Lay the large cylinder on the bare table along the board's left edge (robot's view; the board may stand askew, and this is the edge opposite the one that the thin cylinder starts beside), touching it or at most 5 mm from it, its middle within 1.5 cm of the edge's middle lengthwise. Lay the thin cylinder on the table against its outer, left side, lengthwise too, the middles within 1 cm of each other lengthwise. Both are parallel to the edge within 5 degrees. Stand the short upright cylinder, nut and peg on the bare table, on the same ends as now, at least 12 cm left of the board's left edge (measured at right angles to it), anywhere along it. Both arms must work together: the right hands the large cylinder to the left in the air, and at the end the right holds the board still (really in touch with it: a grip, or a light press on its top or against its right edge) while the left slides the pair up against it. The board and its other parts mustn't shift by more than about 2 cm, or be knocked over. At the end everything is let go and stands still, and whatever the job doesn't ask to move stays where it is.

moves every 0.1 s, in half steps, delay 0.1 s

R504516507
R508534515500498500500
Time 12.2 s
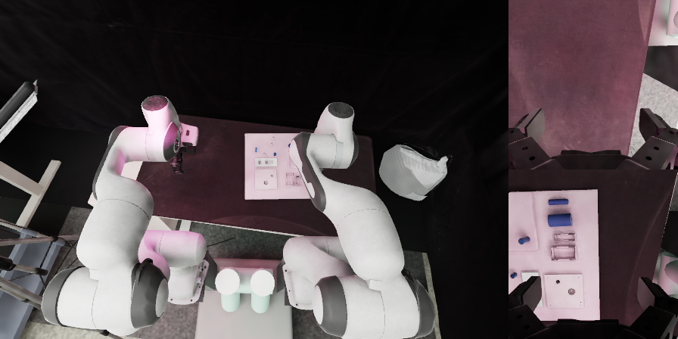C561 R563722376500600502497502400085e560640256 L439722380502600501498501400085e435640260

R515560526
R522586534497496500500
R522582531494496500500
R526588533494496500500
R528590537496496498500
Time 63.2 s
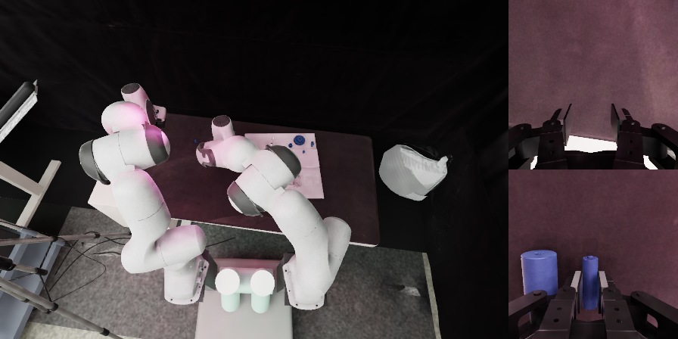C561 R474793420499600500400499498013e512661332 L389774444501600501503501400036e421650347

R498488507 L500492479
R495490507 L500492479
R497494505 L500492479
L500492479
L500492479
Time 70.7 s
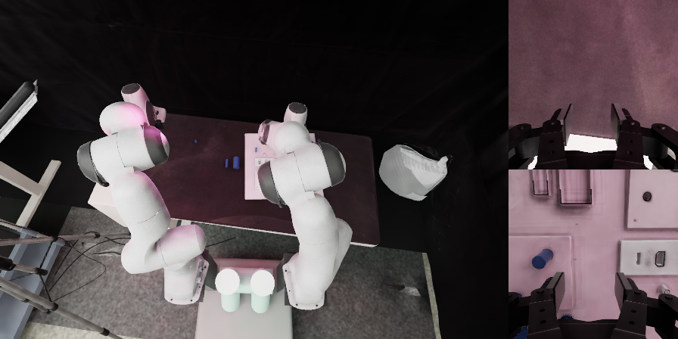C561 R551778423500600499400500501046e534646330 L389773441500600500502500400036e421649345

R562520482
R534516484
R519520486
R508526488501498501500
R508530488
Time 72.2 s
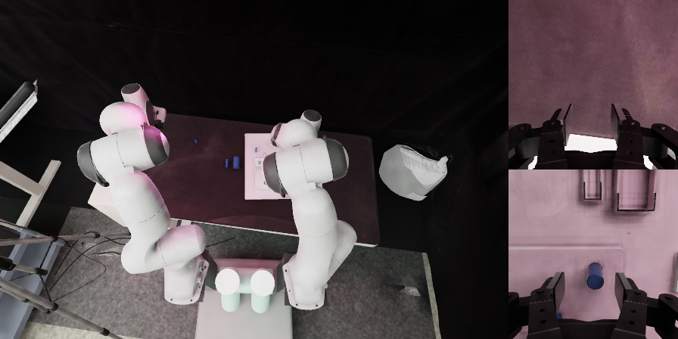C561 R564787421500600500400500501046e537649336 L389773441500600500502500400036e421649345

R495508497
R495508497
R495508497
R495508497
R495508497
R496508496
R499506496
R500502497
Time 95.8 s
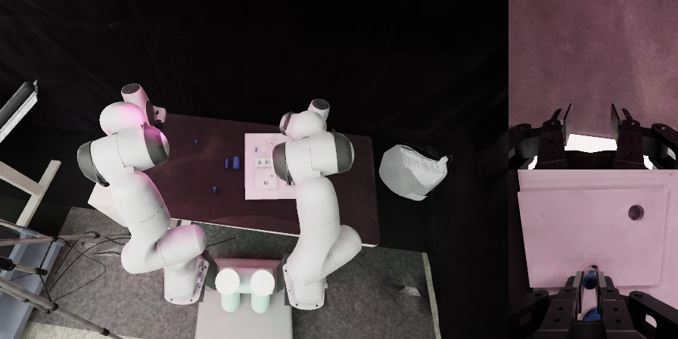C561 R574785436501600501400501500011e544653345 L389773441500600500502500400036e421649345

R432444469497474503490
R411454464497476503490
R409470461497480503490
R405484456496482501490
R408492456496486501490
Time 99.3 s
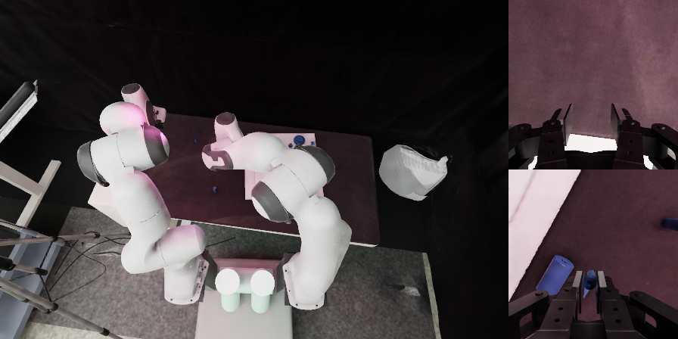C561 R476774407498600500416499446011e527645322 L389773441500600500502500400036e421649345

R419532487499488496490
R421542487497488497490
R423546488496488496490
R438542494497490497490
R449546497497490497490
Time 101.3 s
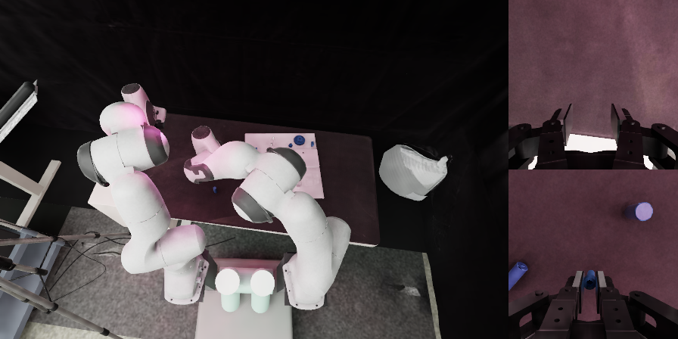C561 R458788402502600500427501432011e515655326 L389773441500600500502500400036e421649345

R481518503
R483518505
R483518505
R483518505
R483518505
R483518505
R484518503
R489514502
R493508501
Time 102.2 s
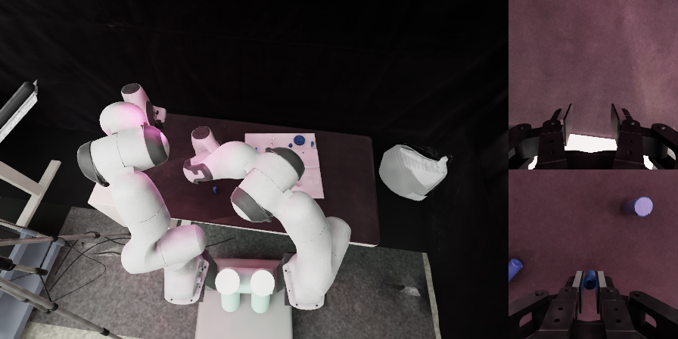C561 R457790402501600500428500431011e514656327 L389773441500600500502500400036e421649345

R496502501
R496498501
R497498500
hold
hold
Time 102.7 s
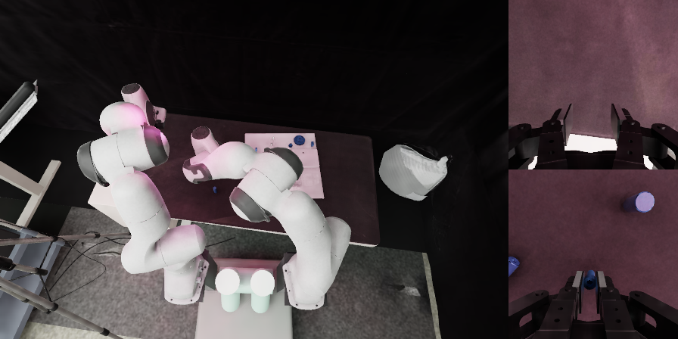C561 R456790402500600500428500431011e513657328 L389773441500600500502500400036e421649345

hold
R499506499
R499512499
R499516499
R500518500
R499516501
R499512501
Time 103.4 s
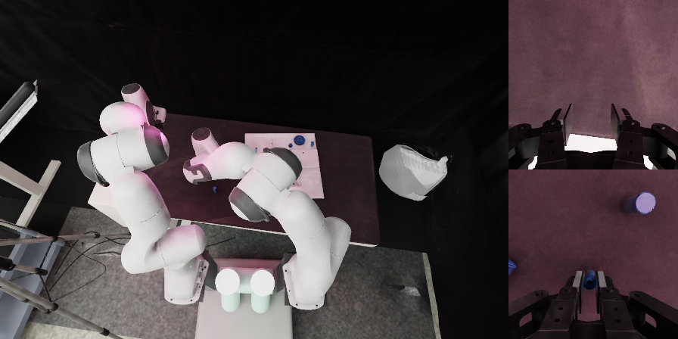C561 R456792402500600499428499431011e513658328 L389773441500600500502500400036e421649345

R499510501
R499508501
R499504501
hold
R499500501500500500525
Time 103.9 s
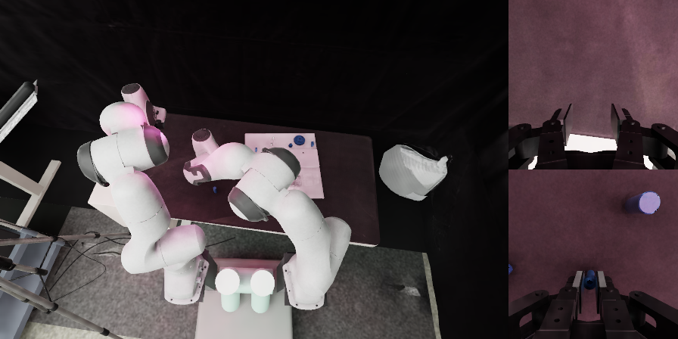C561 R456793402500600499428499431011e512659328 L389773441500600500502500400036e421649345

R499500501500500500525
R499500501500500500525
R499500501500500500517
R499502501500500500508
hold
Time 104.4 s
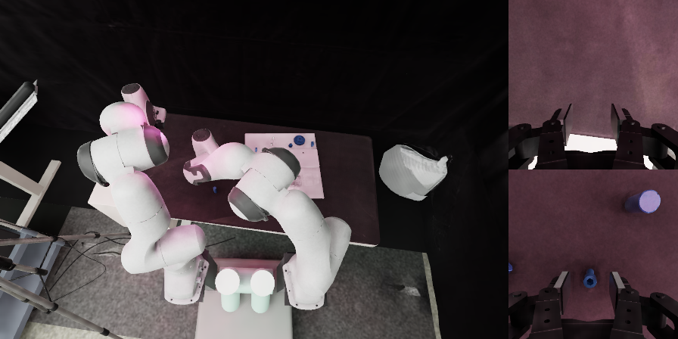C561 R456793402500600499428500431036e512658328 L389773441500600500502500400036e421649345

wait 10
R501482499
R501464499
R506438498
R514414495
R546412491
R576416489
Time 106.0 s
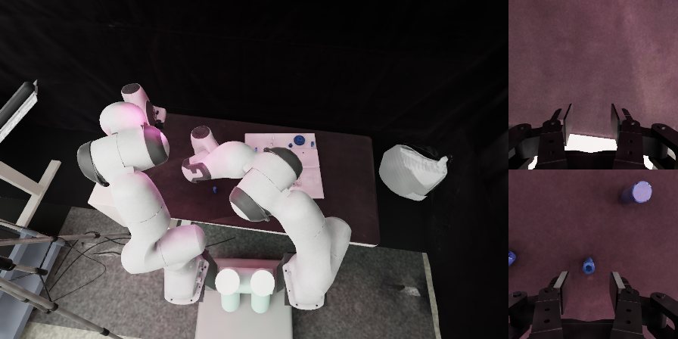C561 R454786404498600500427498431036e515656327 L389773441500600500502500400036e421649345

R592434483499498493500
R609456475499498493464
R618470470499498493464
R625478469498496494466
R599482473500496494475
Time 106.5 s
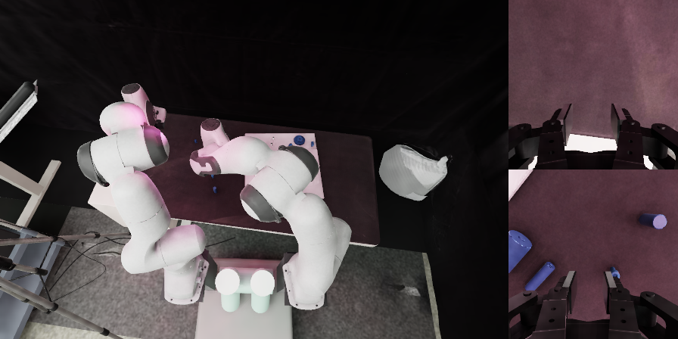C561 R469779404499600499427498432016e522649324 L389773441500600500502500400036e421649345

R599482476502496496484
R599484476503498497493
R609488475
R594488476
R596488476 L509500498
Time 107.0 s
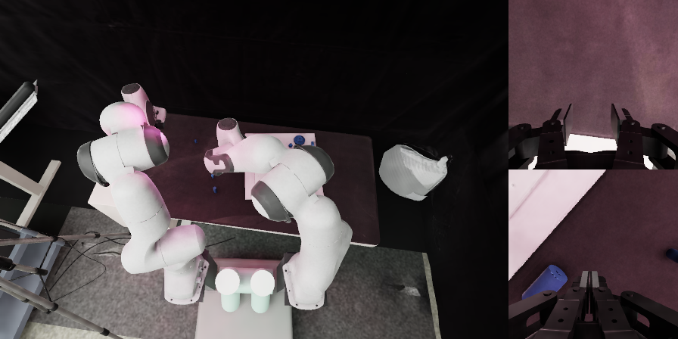C561 R484779404499600498427498432001e529644323 L389773441500600500502500400036e421649345

R598488475 L514502495
R608488474 L522502494
R589490474 L520500496
R592490471 L526498493
R595490472 L532496491
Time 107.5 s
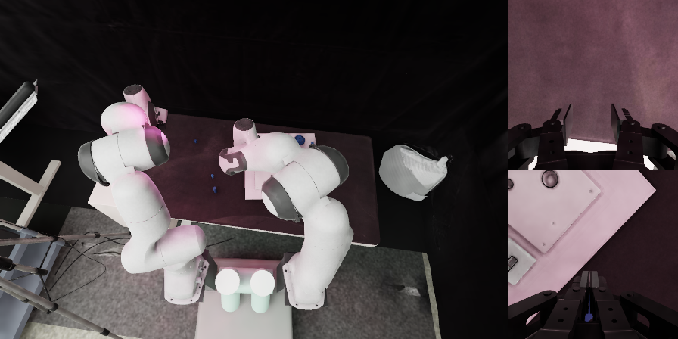C561 R499778403499600499427499432001e536641321 L391774441500600500501500400036e422648345

R604490472 L539496487
R585490472 L535492488
R588490473 L541492485
R590490471 L546490483501494501500
R599492470 L555492481501494501500
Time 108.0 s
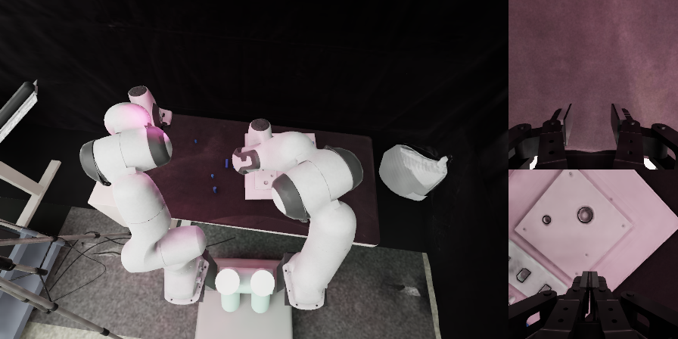C561 R514778403500600499427499432001e542639320 L396775440500600500499500400036e424648344

R581494471 L546492483501494501500
R584494468 L552492480499494501488
R587494468 L554492479499494501488
R595494469 L561492478500494503492
R578494471 L549492480501494501500
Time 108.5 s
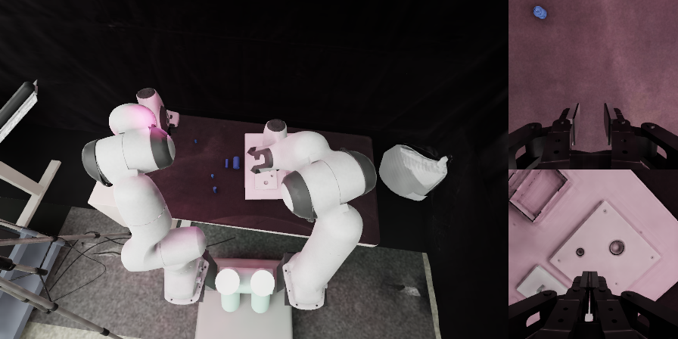C561 R530778402500600499427499432001e548637318 L405776438501600499500499400024e426646343

R580494469 L551492479500494503500
R581496468 L552492478500494503500
R591498467 L559494477500494503500
R574498469 L548492479
R577498469 L551492479
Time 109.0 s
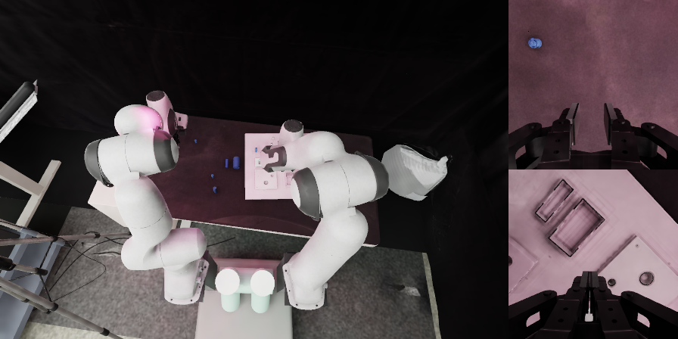C561 R545777402500600499426500432001e554636317 L415776435501600499500499400024e429645341

R577498469 L551492479
R587498468 L557494476
R568500469 L547492480
R571506469 L549494480
R571512469 L552494478
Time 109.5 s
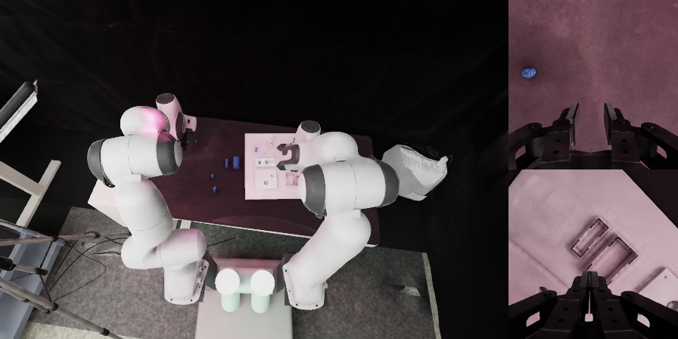C561 R560777401500600500426500432001e558635317 L425777432502600499500499400024e432643339

R580518469 L558494478501496504500
R581534471 L570494473501496504500
R580552472 L581494471501496504500
R557552474 L564494475500496506500
R541564477 L568494474500498506500
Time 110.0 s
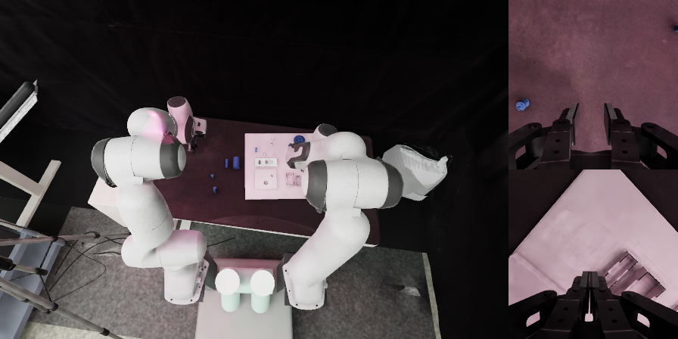C561 R575781399499600501427499432001e559636319 L438778429503600499501499400024e435642338

R525570480 L571496472501498507500
R511558485e483522550 L552494478502496506500
R506554486496498496499e487522546 L561498475502496506500
R503546489 L567502473502496506500
R502532493 L552500478501498507500
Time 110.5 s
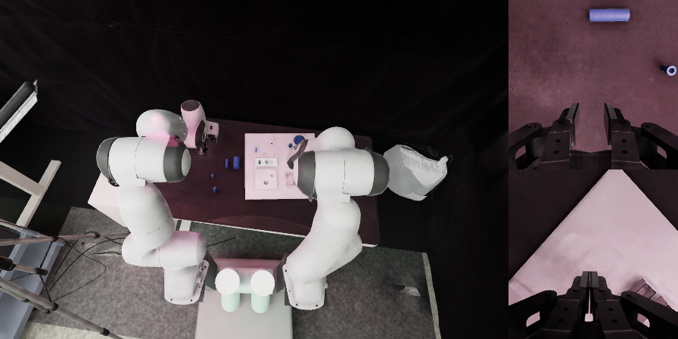C561 R578790397500600500428500431001e556640327 L450779425502600499501499400024e439642336

R500524494 L559510477500498506500
R498520494 L561516478501498504500
R498514494 L548514484501496504500
R498514494 L543526486502496506500
R498514494 L536534489502496506500
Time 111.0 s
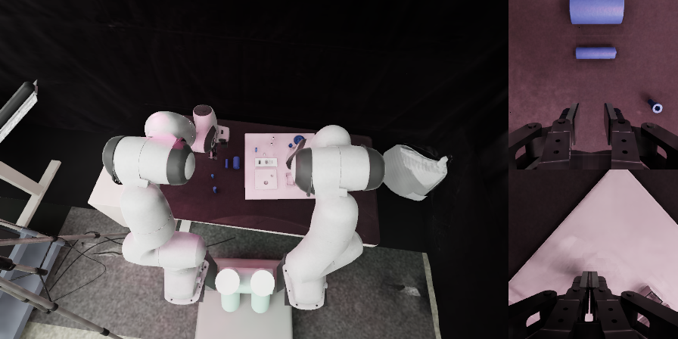C561 R579793398500600500428500431001e555641331 L461781421502600499501499400024e441642337

R498514494 L530538495501498504500
R498514491 L524540497
R498514491 L518540500
R498514491 L513536502
R499512493 L511528503501496504500
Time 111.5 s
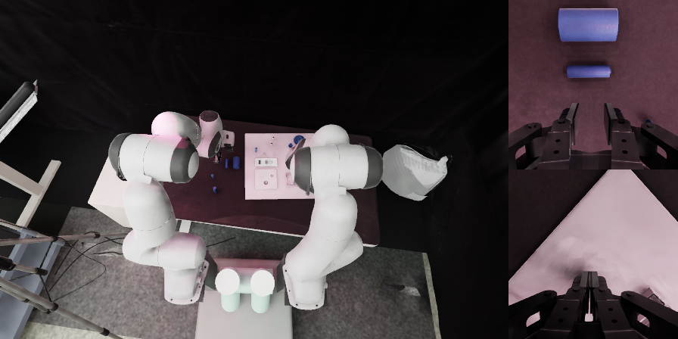C561 R579794397500600500428500431001e555642332 L465787420502600500501500400024e443644339

R499512493 L510524505501496504500
R498512494 L508522506
R498510494 L505522506
R498512494 L505518506
R499512493 L504514507
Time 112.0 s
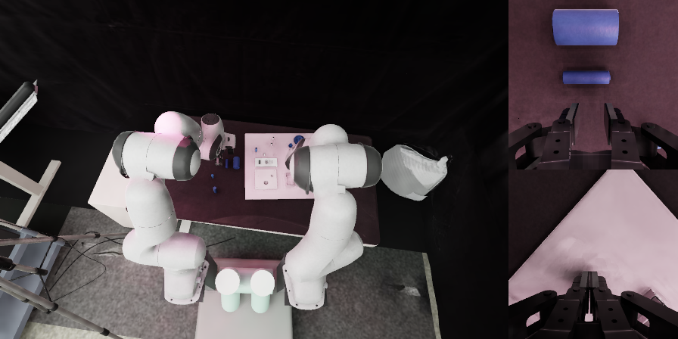C561 R579795398500600500428500431001e555643333 L465791419502600500501500400024e444645342

R499514493 L504510507
R499514493 L502506509
R499512493 L502506509
R498510494 L502504509
R498508494 L502504509
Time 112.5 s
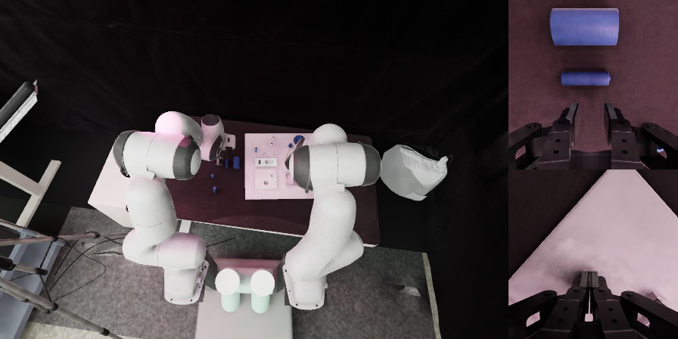C561 R579796397500600500428500431001e554643334 L465791419502600500501500400024e444646342

R498506494 L502504509
R496506493 L502504509
R498506491 L502504509
R498506491 L505504509
R498506491 L504504507
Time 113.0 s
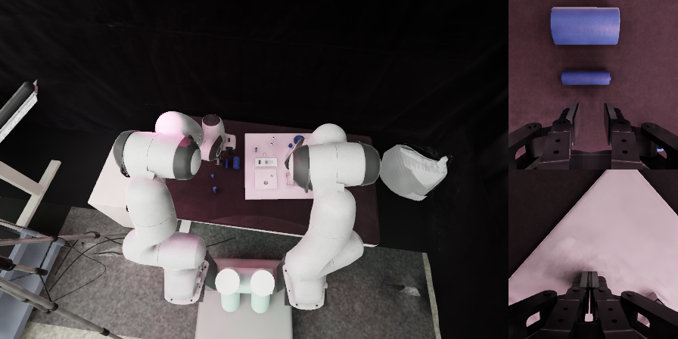C561 R579797398500600500428500431001e554643334 L465791419501600500502500400024e444646342

R498506491 L504504507
R498506491 L501504504
R499504493 L501502504
R499504493
R499504493
R499504493
R499504493
R499504493
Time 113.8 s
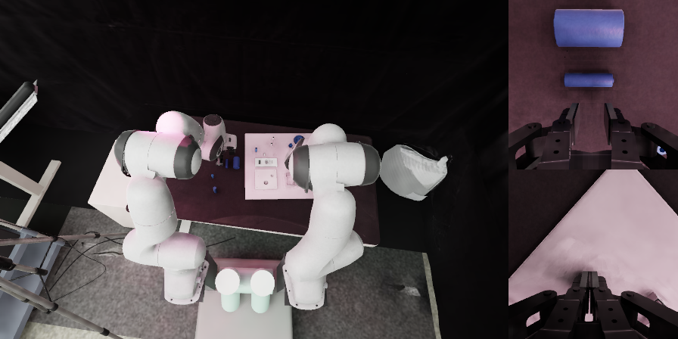C561 R579797398500600500428500431001e554643334 L466792420500600500502500400024e444646343

R499504493
R499504493
R499504493
R499504493
R499504493
R499504493 L499506499
R499504493 L499514499
R499504493 L499520499
R499504493 L500524500
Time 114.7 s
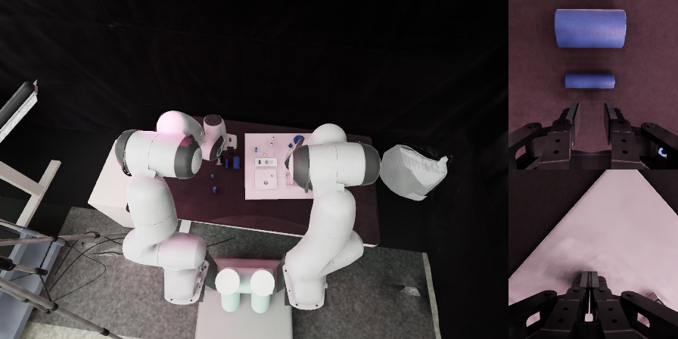C561 R579797398500600500428500431001e554643334 L466793420500600500502500400024e444647344

R499504493 L507522502
R499504493 L514520504
R499504493 L520512504
R499504493 L524506506
R499504493 L524502506
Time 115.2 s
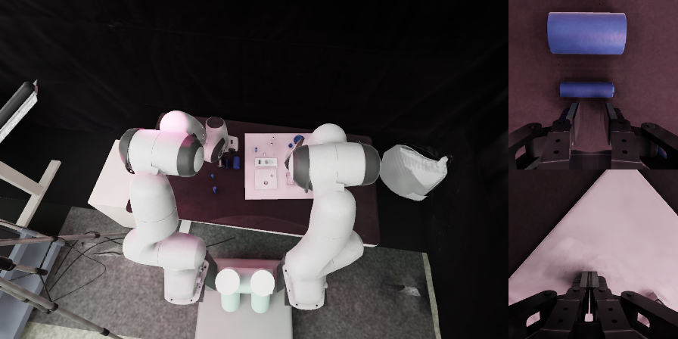C561 R579797398500600500428500431001e554643334 L468796420500600499502499400024e445648346

R499504493 L524500506
R499504493 L522500504
R499504493 L522500504
R499504493 L521500503
R499504493 L523502501
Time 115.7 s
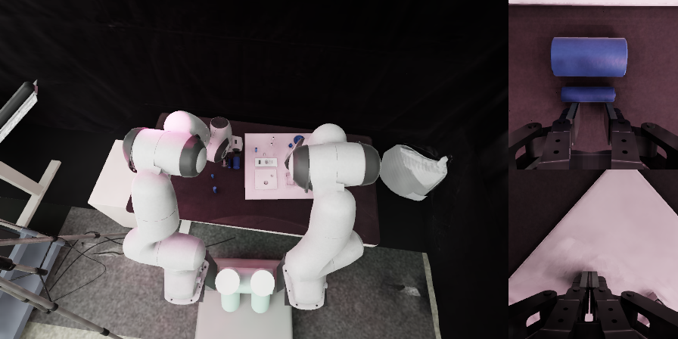C561 R579797398500600500428500431001e554643334 L473796420500600500502500400024e447649347

R499504493 L523502501
R499504493 L523502501
R499504493 L523500501
R499504493 L523500501
R499504493 L523500501
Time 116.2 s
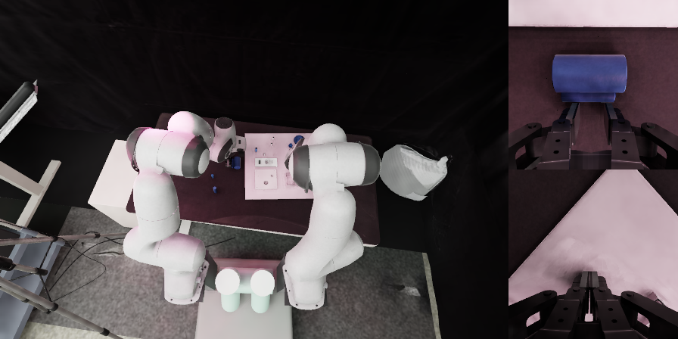C561 R579797398500600500428500431001e554643334 L477796420500600501502501400024e449650347

R499504493 L521500500
R499504493 L518500500
R499504493 L516500500
R499504493 L513500499
R499504493 L513498499
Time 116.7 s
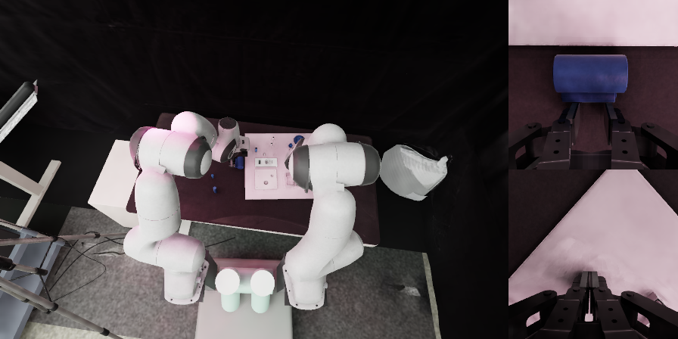C561 R579797398500600500428500431001e554643334 L481796421501600501502501400024e450650347

R499504493 L511498498
R499504493 L510498499
R499504493 L509498498
R499504493 L509498498
R499504493 L506500498
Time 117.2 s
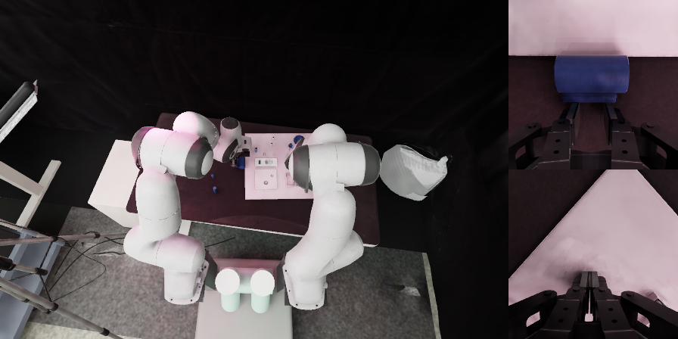C561 R579797398500600500428500431001e554643334 L483796421501600501502501400024e451651347

R499504493 L503498497
R499504493 L502498496
R499504493 L500498497
R499504493 L500498497
R499504493 L500498497
R499504493 L500498497
R499504493 L500498497
R499504493 L500498494
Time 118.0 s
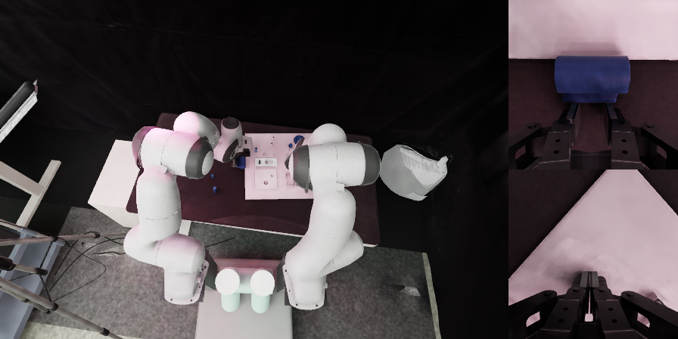C561 R579797398500600500428500431001e554643334 L483797421500600501502501400024e451651347

R499504493 L502498496
R499504493 L502498496
R499504493
R499504493
R499504493 L495498497
R499504493 L490496498
R499504493 L482490498
R499504493 L473482497
R499490493 L472456498
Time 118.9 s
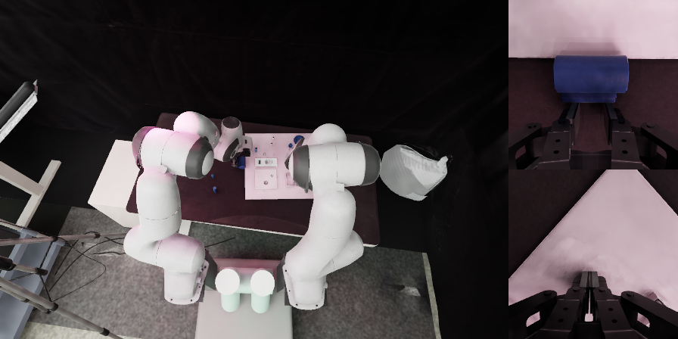C561 R579797398500600500428500431001e554643334 L483797421500600500503500400024e451650346

R499474493 L472428498
R499448493500498500540 L478396496500502500540
R498422491500500500540 L483372493500504500540
R492398488499502501540 L489374488500504497540
R487382485497502505540 L492386485500504497540
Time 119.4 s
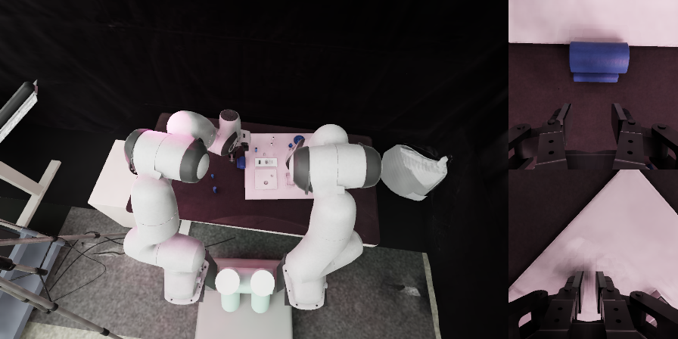C561 R580791399503600500429502430021e556641329 L480783423498600500504500400046e449645341

R484400479498504507540 L493424483499504496539
R484424476498504507540 L491458481498504494530
R486448472497504505540 L493484480498504494521
R489464472496502504539 L493496480496504493512
R492470475496502501530 L493498480496504493500
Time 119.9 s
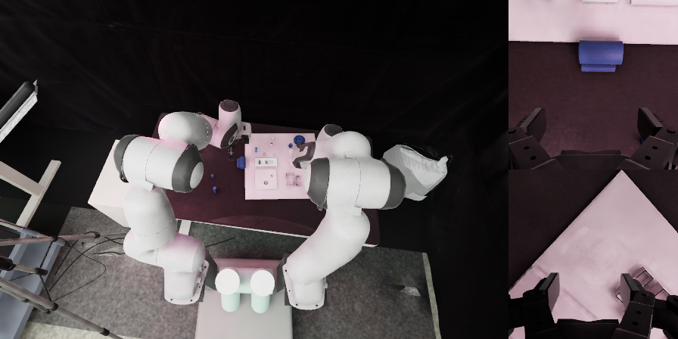C561 R579778400501600501429501430063e561635317 L480773423497600501504501400085e447641334

R493472477496502501522 L493498483498504494500
R494476478496504501513 L493496483498504494500
R494480478 L494496484498504494500
R497484479 L494496484498504494500
R497488479 L494496484498504494500
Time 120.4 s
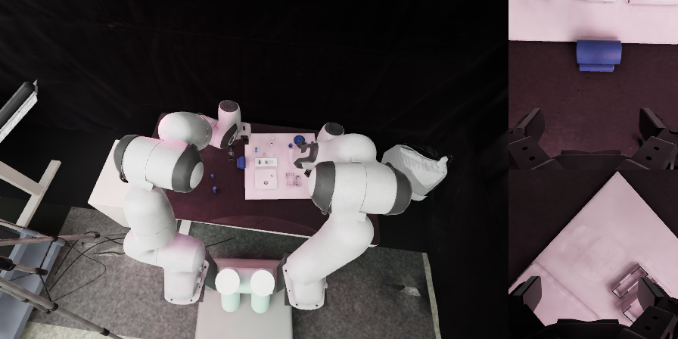C561 R579776399500600501428501430085e563635315 L480774423497600501504501400085e447641334

R497488479 L494496484498504494500
R497490479 L494496484498504494500
R497488479 L494494487499504496500
R497488479 L494492490
R497488481 L498492494
